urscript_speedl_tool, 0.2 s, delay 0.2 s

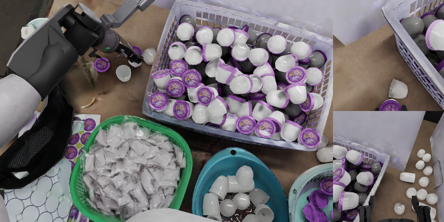R 455 679 265, 0 57 82, 100 -4 3, 70. L -94 833 466, 32 90 29, 66 0 -75, 44. Camera 900, 0 94 33, 100 0 0

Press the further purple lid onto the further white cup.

speedl(in_tool([0.000, 0.000, 0.000, 0.00, 0.00, 0.00]), a=5) # right
rq_move(0) # right
speedl(in_tool([-0.007, -0.003, 0.016, 0.00, 0.00, 0.00]), a=5) # left
rq_move(117) # left
